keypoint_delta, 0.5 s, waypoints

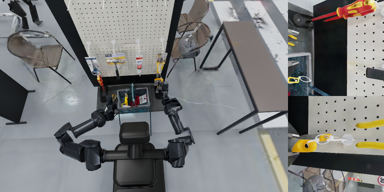R 165 1175 747, -7 26 96, 100 -1 8, 23. L -255 1235 616, -6 47 88, 100 0 7, 45. Camera 1505, 1 89 46, 100 -1 0

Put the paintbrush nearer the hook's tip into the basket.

R387439496521570468474571465 L500500500504500500495500500
